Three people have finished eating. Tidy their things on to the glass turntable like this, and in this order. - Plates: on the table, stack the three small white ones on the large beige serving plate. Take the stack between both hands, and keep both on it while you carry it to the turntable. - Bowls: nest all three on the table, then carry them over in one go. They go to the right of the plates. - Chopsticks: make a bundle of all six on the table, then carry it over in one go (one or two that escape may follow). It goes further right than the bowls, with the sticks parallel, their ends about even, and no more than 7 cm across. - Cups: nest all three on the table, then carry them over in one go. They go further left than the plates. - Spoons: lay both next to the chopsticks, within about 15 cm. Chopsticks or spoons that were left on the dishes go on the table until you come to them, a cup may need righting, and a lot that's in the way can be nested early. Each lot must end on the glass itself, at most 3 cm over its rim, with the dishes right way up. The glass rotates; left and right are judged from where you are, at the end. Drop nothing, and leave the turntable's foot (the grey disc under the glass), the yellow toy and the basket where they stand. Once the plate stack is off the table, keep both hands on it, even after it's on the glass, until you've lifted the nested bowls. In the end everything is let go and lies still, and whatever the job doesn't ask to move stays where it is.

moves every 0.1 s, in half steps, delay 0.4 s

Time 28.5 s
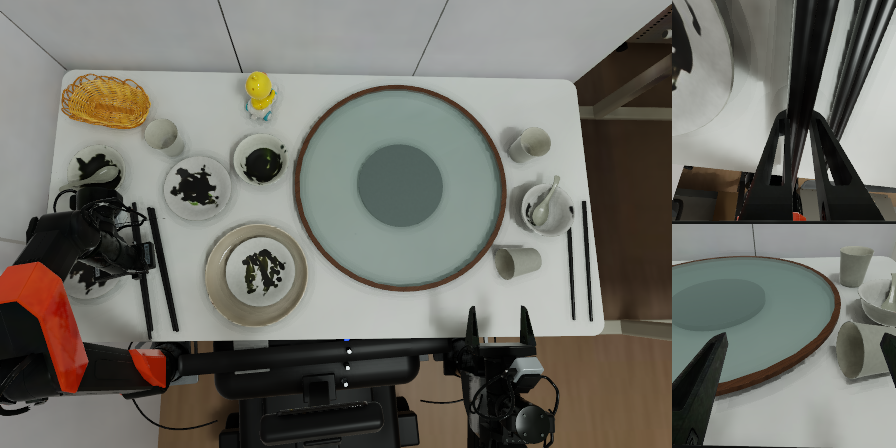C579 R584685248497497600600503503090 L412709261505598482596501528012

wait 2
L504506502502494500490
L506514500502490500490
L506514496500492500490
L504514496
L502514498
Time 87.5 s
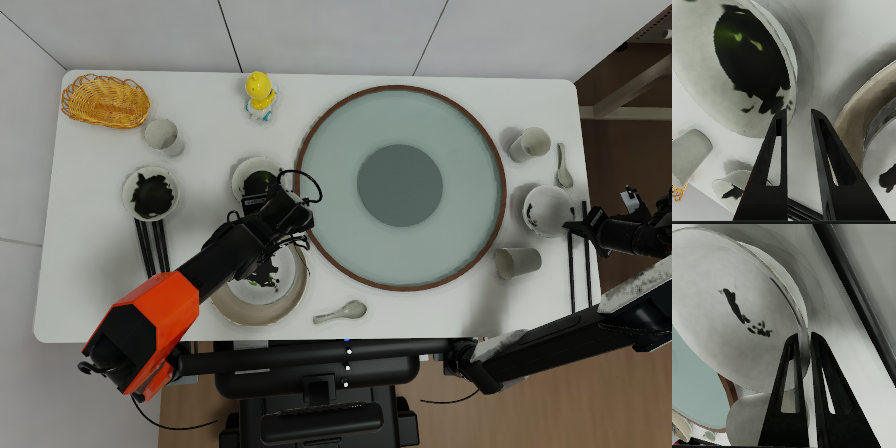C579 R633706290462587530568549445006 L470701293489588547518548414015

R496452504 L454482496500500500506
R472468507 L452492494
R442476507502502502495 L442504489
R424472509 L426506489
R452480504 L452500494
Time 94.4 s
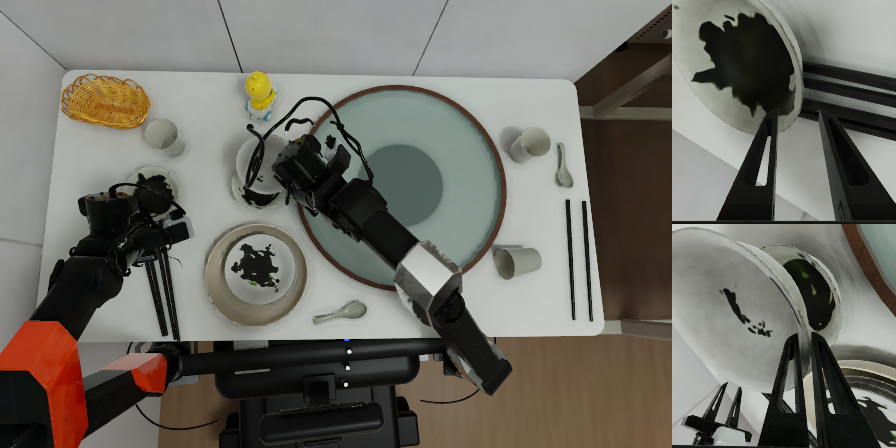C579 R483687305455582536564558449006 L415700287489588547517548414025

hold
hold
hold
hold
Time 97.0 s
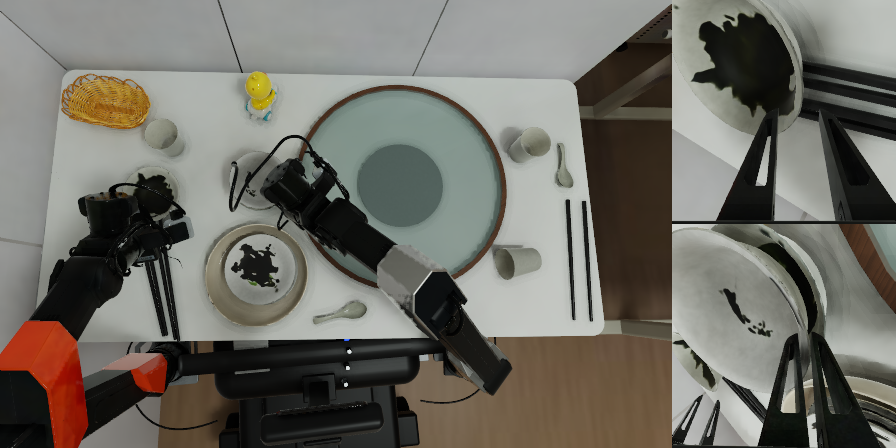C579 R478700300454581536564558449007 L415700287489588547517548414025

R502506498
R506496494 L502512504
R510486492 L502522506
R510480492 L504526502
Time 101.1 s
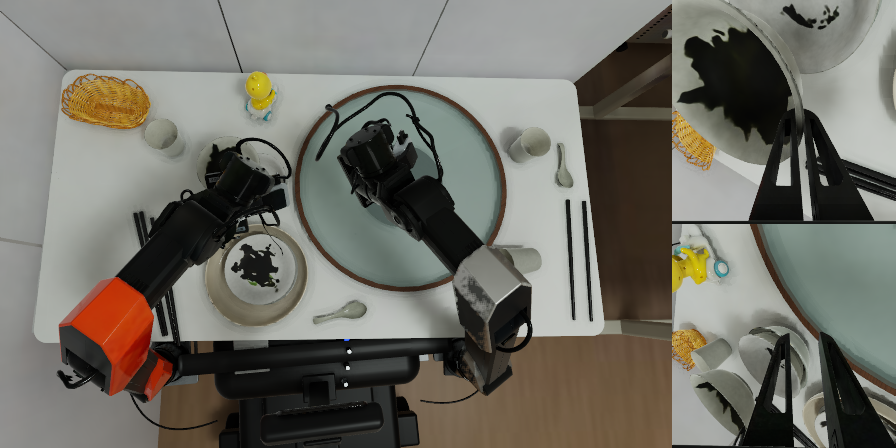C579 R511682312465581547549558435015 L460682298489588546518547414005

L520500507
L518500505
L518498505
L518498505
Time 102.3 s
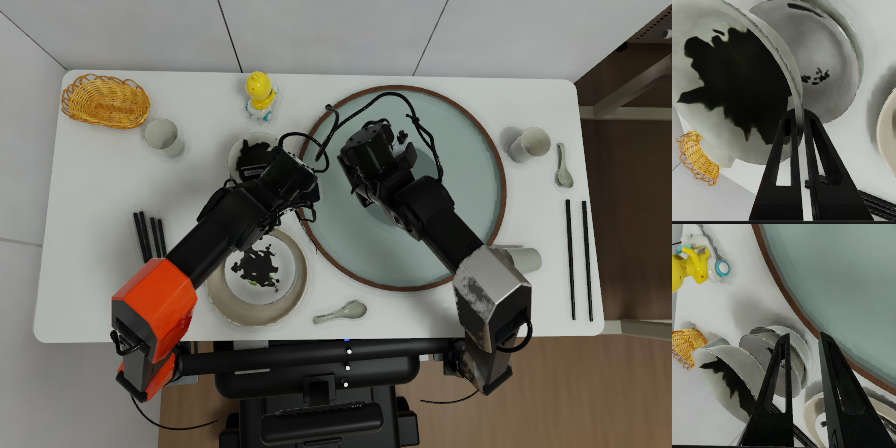C579 R511682312465581547549559435015 L472684301488589545517546413005

L500494500
L500496500
L500496500
hold
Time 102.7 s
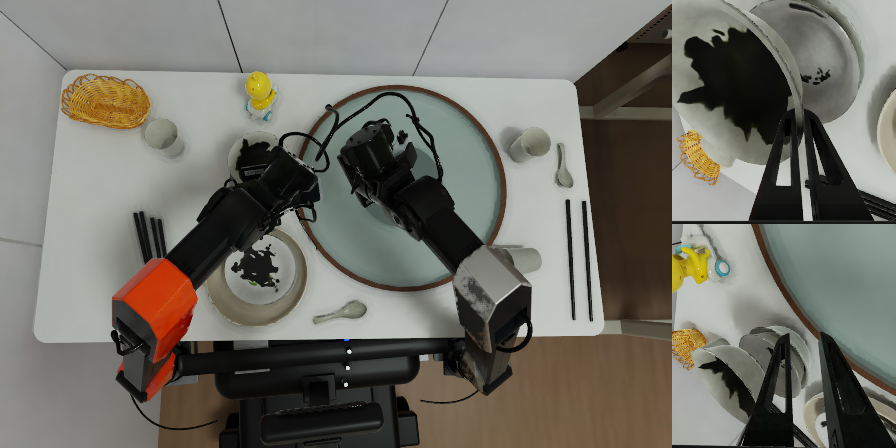C579 R511682312465581547549559435015 L472684302488588545517547413005

hold
hold
hold
L495522488
L489538479
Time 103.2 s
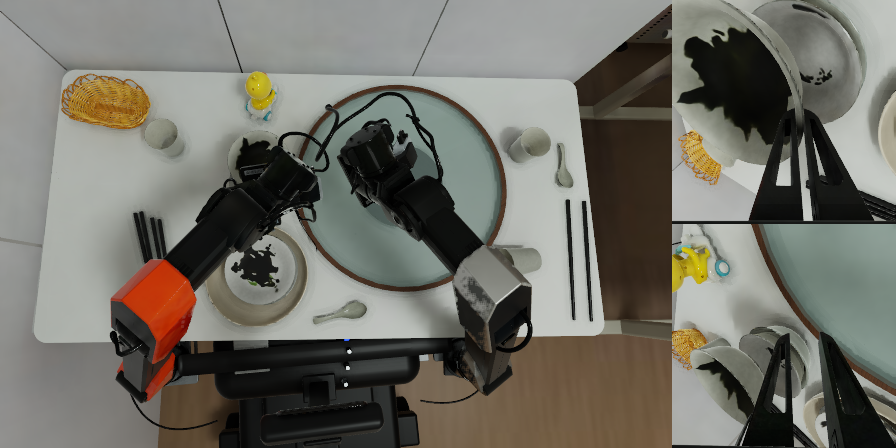C579 R511682312465581547549559435015 L472683302489588546517547414005

L487534475
L491528484
L494526492
L494526492
L494524492
L498516494
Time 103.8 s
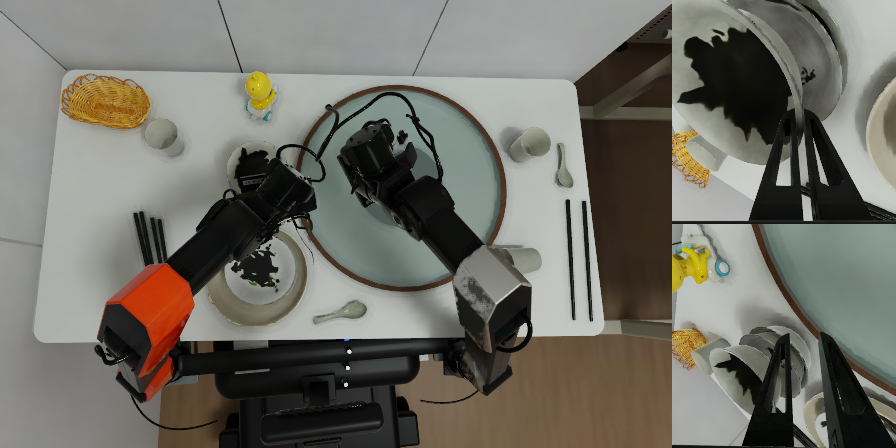C579 R511682312465581547549559435015 L471689299489588546517547414005

L498514498
L498516500
L498516500
L498516498
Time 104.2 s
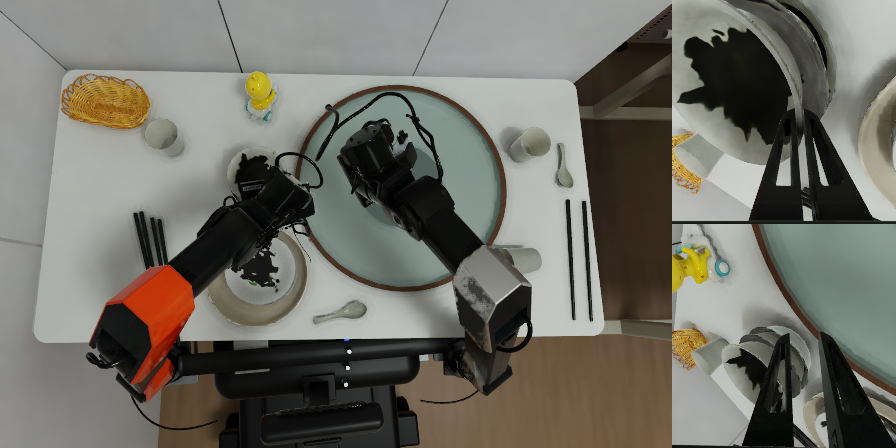C579 R511682312465581547549559435015 L470694297489588546517547414005

L500510500
hold
hold
hold
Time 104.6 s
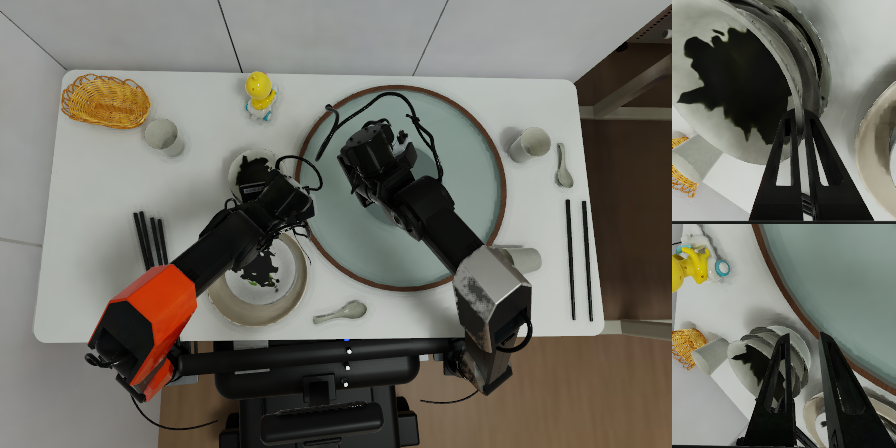C579 R511682312465581547549559435015 L470696297489588547518548414005

L500502500500500500514
L500502500500500500510
L500502500500500500506
hold
hold
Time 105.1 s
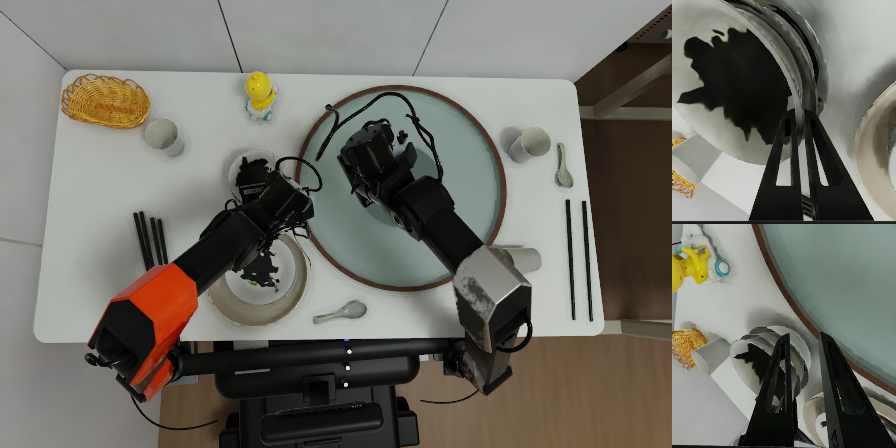C579 R511682312465581547549559435015 L470697297489588547517548414006

hold
L503478482
L507454468
L501450468492492492510
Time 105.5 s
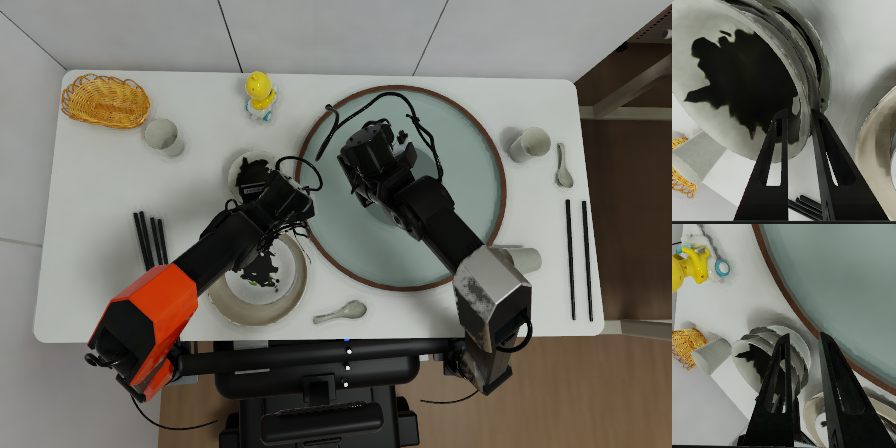C579 R511682312465581547549559435015 L470697298489587547518548414014

L489462475487480483510
L473486479483474481506
L467500478483472481500
R491496472498490498510 L465504478483474483500
R485492441496482494510 L465508478483476485500
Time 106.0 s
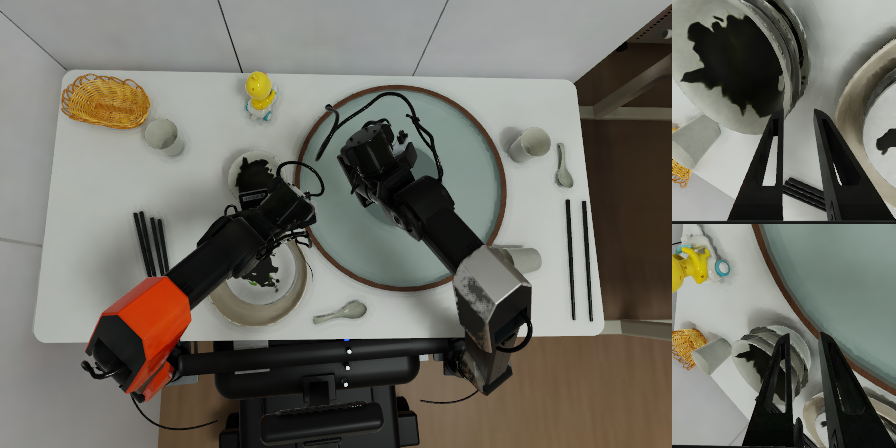C579 R511682312465581547549559435015 L471691292490590542523544413020

R484488445498486496505 L475506487486482489500
R485502443496486496500 L479504487488484491500
R485516435496482494500 L479506485488484489500
R483524427494480494500 L475508485488482489500
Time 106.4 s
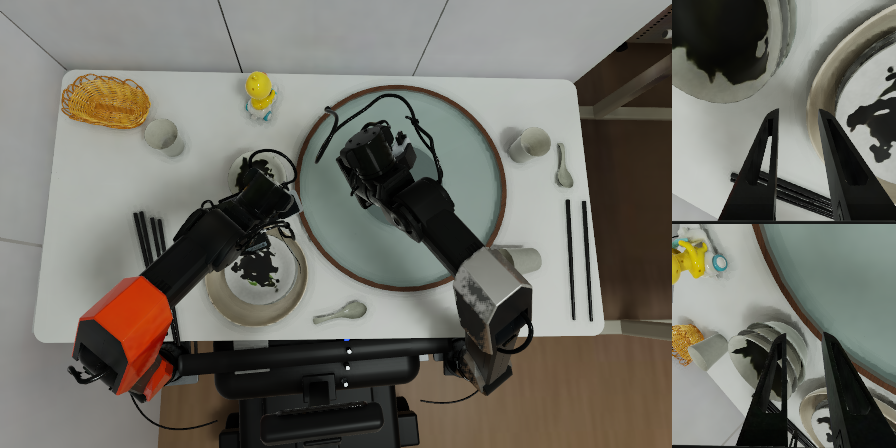C579 R510681309464581545552558437021 L466691287496595530544529415024

R486514449496486498500 L480504491492488494500
R488514449498488496500 L482504491492488494500
R485520439498484494500 L483506487488484489500
R481524425496480494500 L477508485486482489500
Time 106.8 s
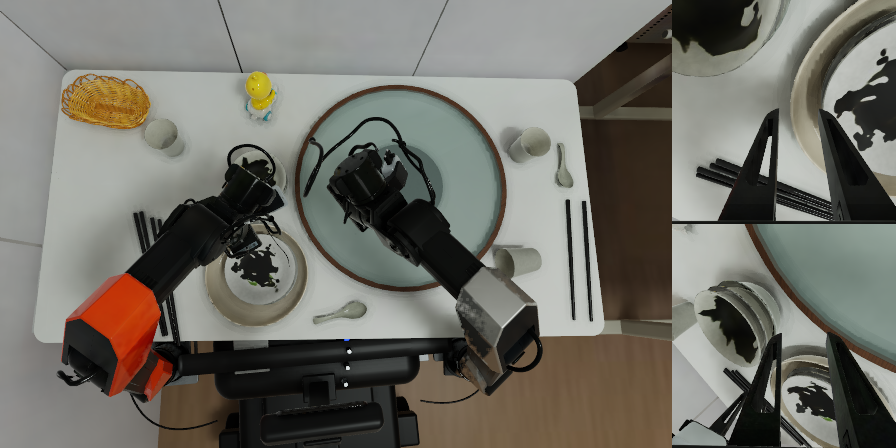C579 R507682297462584539561554442024 L462692284500598521555517419024

R488516449496486496500 L480504489490488494500
R490518450496488496500 L482504489490488494500
R487522441496484496500 L481506487488484489500
R483526427496480494500 L477508485488482489500
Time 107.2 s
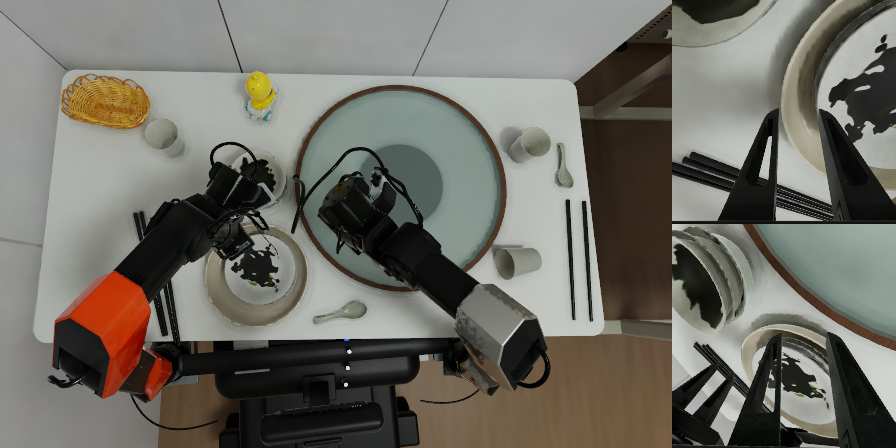C579 R503686284460586532569551448024 L458694282505599513565506424024

R488518449498486496500 L482504489492486494500
R490520452498486496500 L482504489492488492500
R487524441496484496500 L481506487488484489500
R485530429494482494500 L475508487486480489500
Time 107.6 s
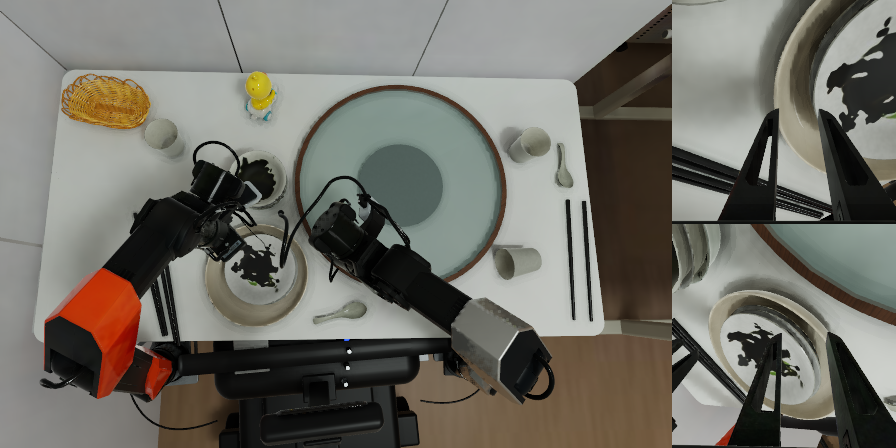C579 R501690274460588527575548454024 L456695279510599507571498430024

R488520451496488496500 L484506491492488492500
R488526459498488496500 L482508489490486492500
R484534463498486496500 L481508487488484489500
R486538461496486494500 L478508489488484491500
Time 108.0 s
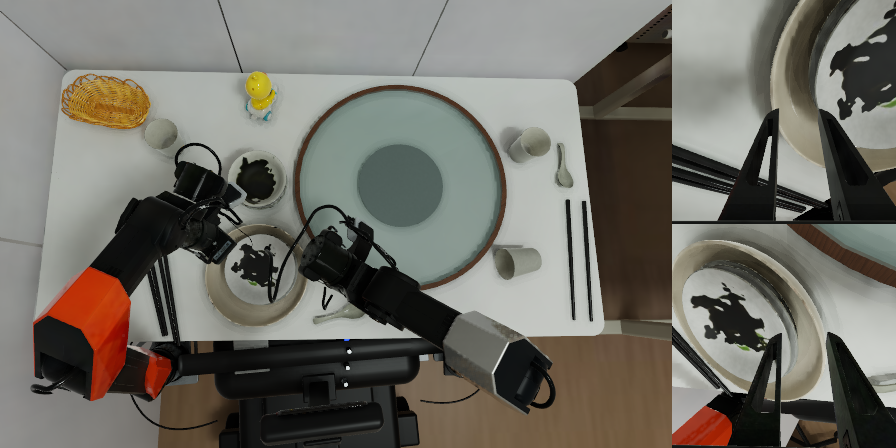C579 R498694264460589521581545461024 L452696276516599500578488438024

R489530473496490496500 L484506491492488494500
R497516486498494498500 L484508489490486492500
R500506496 L483510487488482489500
L480510489490482490500
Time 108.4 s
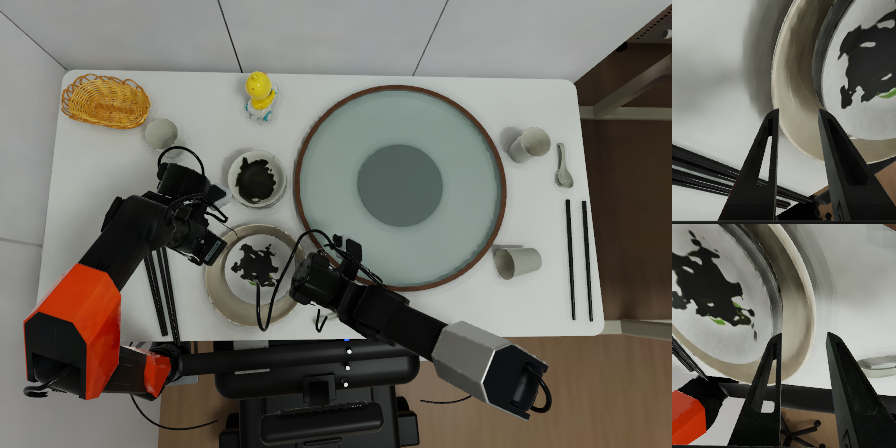C579 R496699255460590516584543468024 L449698274522597494582478447024

L486508491492488492500
L490508494494490494500
L494510496494490494500
L494512496492488494500
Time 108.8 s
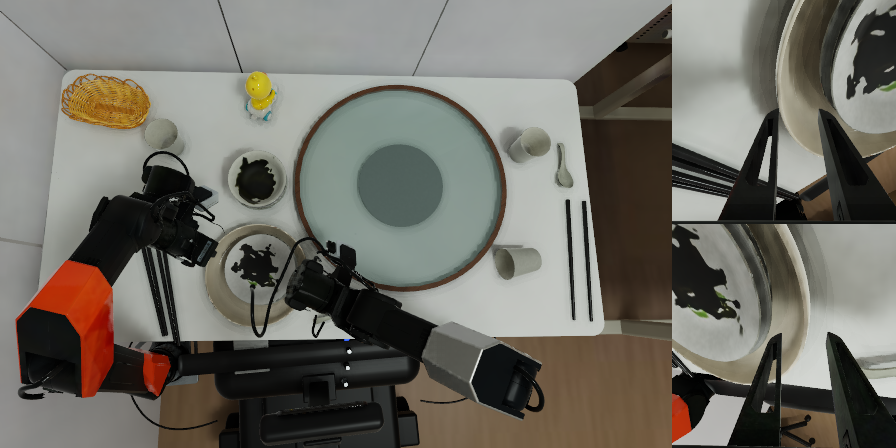C579 R495701253461591514586541470024 L446700271529595490585469457024

L494514494492488494500
L494512496492490494500
L496506498496496498500
L498502502
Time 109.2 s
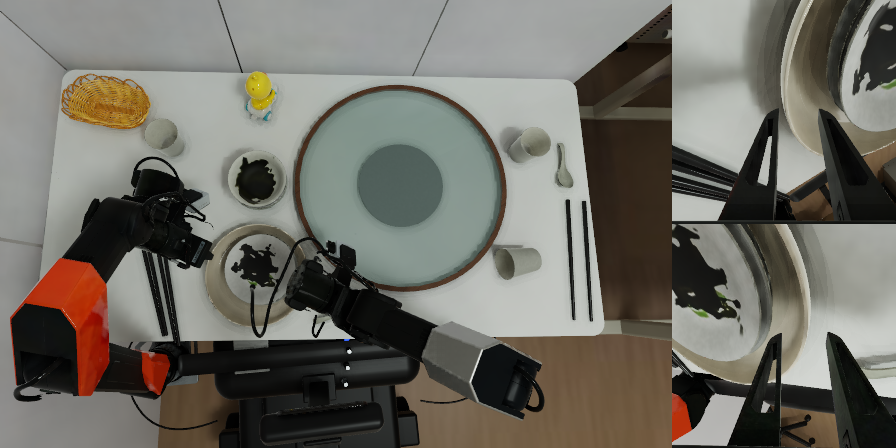C579 R495701253461591514586541470024 L445701270535593488586463465024

hold
hold
R494512500 L502514498
R490522500 L506524496
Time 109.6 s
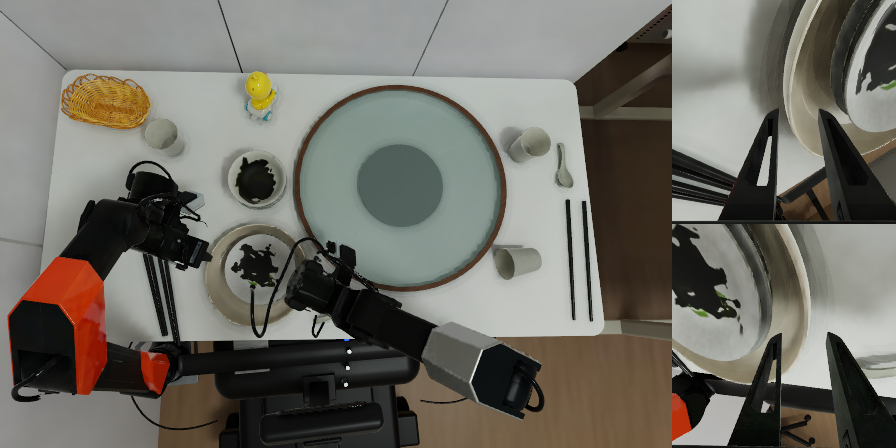C579 R495701253461591514586541470024 L444702269538592487587460471024

R492526500 L508526492
R496520500 L508518494
R496514502 L506514496
R494512502 L506514498
R494514502 L506516496
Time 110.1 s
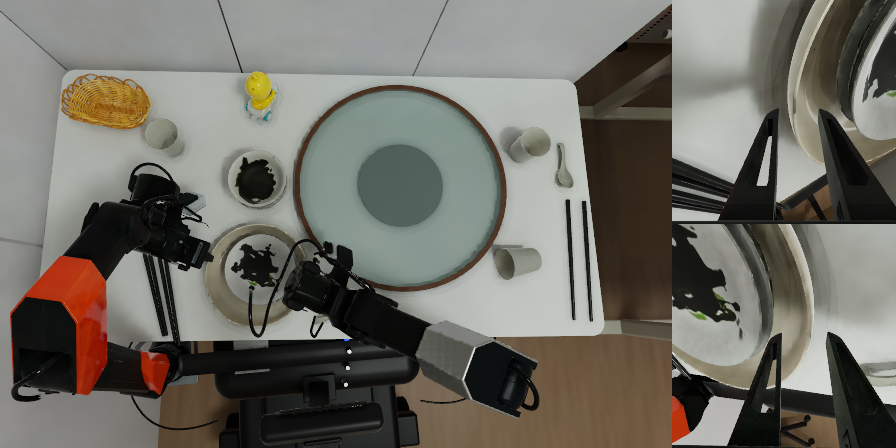C579 R493705253461591513586541471024 L445706269538592488587460471024

R494516502 L506516496
R496514502 L506514496
R498508502500502498475 L504510498500500500476
R500502502500502500475 L502504498498500500476
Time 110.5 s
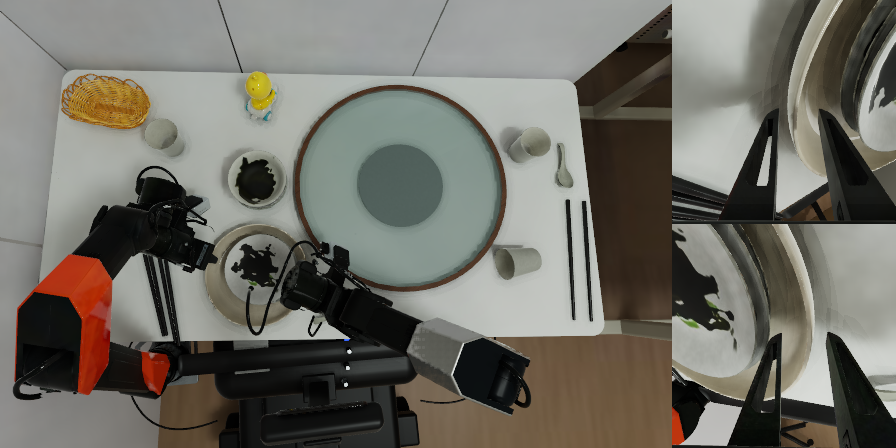C579 R492707253461591513586542471024 L446708268538592488587460471024

R500500500500500500489 L502502500498500500489
R496496502502500502495 L506500500500500496495
R496496504502502502495 L506500500500500496495
R496496504502502502495 L504500498498500498495
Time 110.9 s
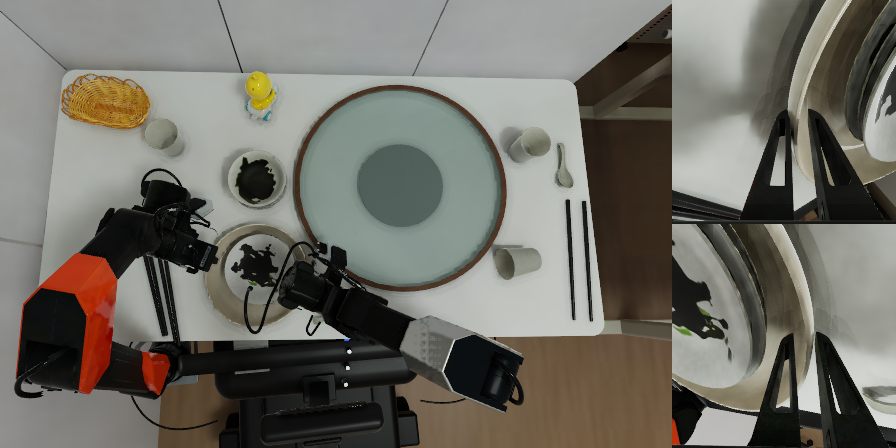C579 R492709253462591513587540471008 L446710268537592488587461471008

R496496502 L504500498
R496496502 L504500498
R496498502 L504500500
L504500498
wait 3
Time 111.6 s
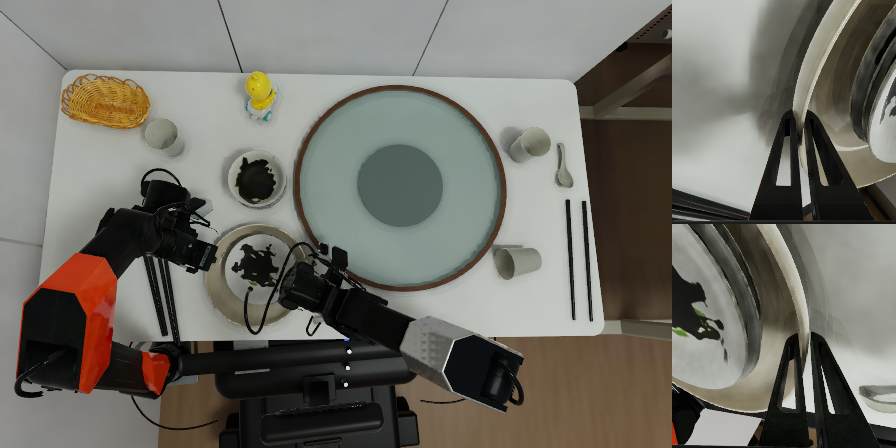C579 R492709253462592513587540470005 L446710268537592488588461471005

hold
R502478502500498502495 L506478498
R504456504 L508458496500498498495
R530452511500494502495 L532452499500494498495
R553452518502490504495 L554454502504492498495
R561458519500492504495 L562462503506496496495
R561468521500492504495 L564472507504496496495
R565476527500492504495 L565478513504496498495
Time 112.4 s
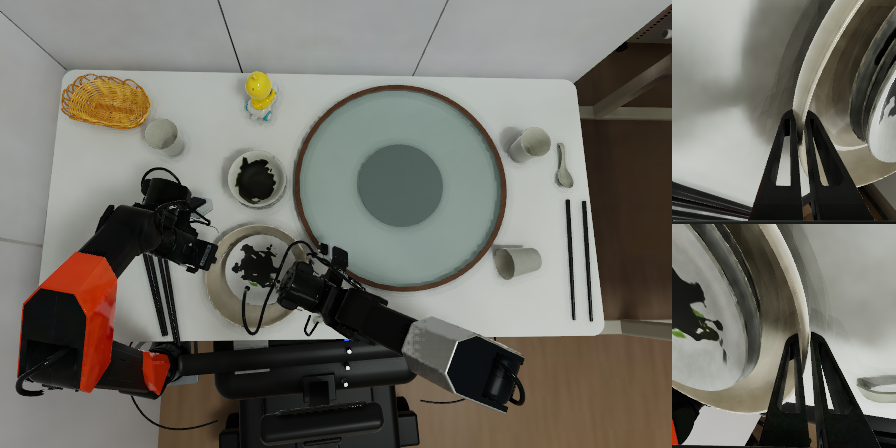C579 R493707253463592512588538471005 L447707268537592486588461475006

R569480531500492504495 L569482515506496498495
R567482533500492502495 L569488519504496498495
R566484535500494502495 L567488521504498498495
R566484537500494504495 L567490525506496498495
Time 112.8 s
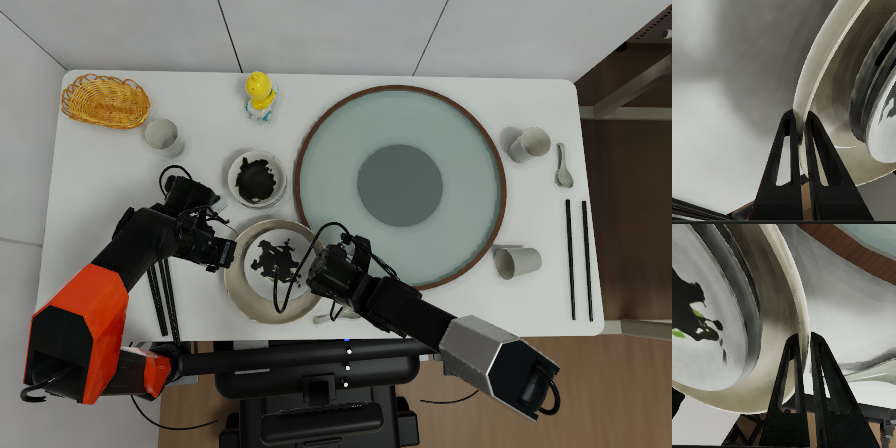C579 R507702257462592509590539479005 L460702269538592489590461483005

R564484539500494504495 L567490527506496498495
R562484541498494504495 L565490531506496498495
R562486543498494504495 L563490533506496498495
R537486526 L539492522
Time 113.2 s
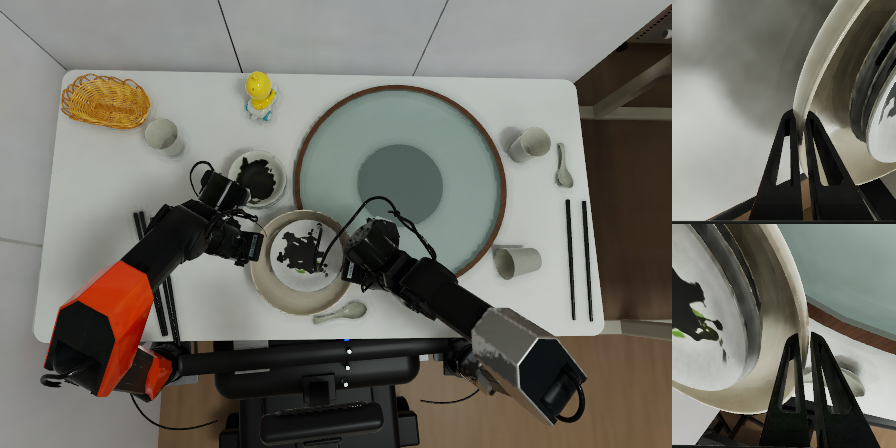C579 R519701263462592507591538484005 L471701271538592491591461488005

R535488526498498504495 L537492524506498500495
R544488536498494504495 L547490532504494500495
R556488547498494504495 L558492541506494500495
R535490528 L537494528506496498495
